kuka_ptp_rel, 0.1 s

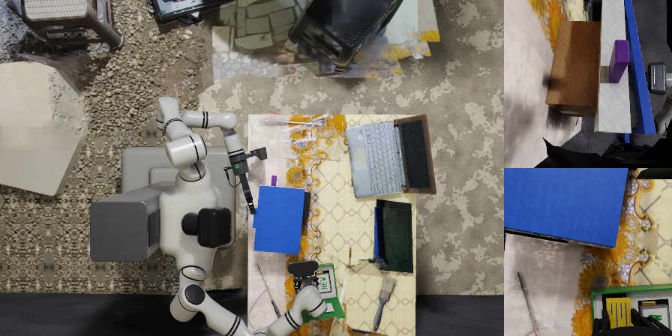R joints 61 72 -119 -74 -98 -96 122, 376 -233 53, 1 0 -100, 99 12 1, 35. L joints 25 -105 108 101 62 71 -167, 188 15 105, 28 -96 -2, 5 -1 100, 6. Camera 201 215 1998, -1 -3 -100, 100 0 -1

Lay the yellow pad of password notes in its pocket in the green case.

R: GRIP(21.2)
L: PTP_REL {A1 -0.04, A2 -0.57, A3 -0.04, A4 -1.28, A5 -0.07, A6 0.64, A7 2.04}
L: GRIP(0.0)
